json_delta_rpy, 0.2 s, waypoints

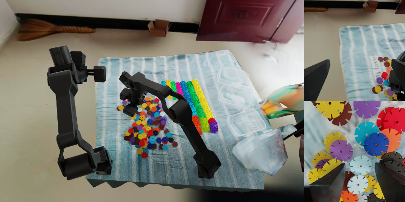R 331 114 13, 1 10 -99, 92 -39 -3, 40. L 333 296 300, 78 -2 -63, -2 -100 1, 86. Camera -184 8 862, 55 2 -83, 3 -100 0

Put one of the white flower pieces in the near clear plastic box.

{"right": {"position": {"x": 0.0, "y": 0.0, "z": -0.2}, "grip": 0.46}, "left": {"position": {"x": 0.0, "y": 0.0, "z": -0.1}}}
